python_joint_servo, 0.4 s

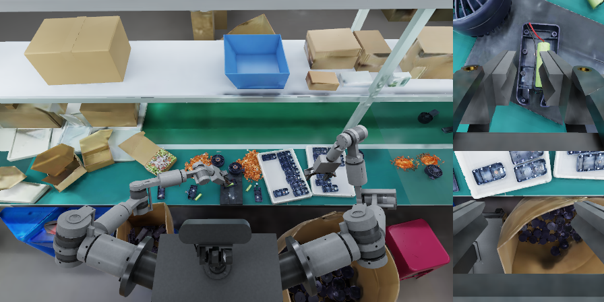R joints 131 -52 -82 -99 51 138 28, 407 -469 296, 2 2 -100, -2 -100 -2, 74. L joints 35 94 -18 -48 -53 45 0, 520 -25 51, 20 -42 -89, -92 -39 -3, 23. Camera -162 -30 1439, 54 1 -84, 0 -100 -1
right.servo_j([2.281, -0.907, -1.425, -1.733, 0.898, 2.412, 0.493])
right.gripper.move(0.074)
left.servo_j([0.610, 1.647, -0.319, -0.830, -0.922, 0.785, 0.000])
left.gripper.move(0.023)

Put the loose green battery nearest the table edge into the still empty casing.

right.servo_j([2.282, -0.903, -1.423, -1.728, 0.900, 2.411, 0.488])
left.servo_j([0.600, 1.651, -0.310, -0.809, -0.902, 0.773, -0.002])
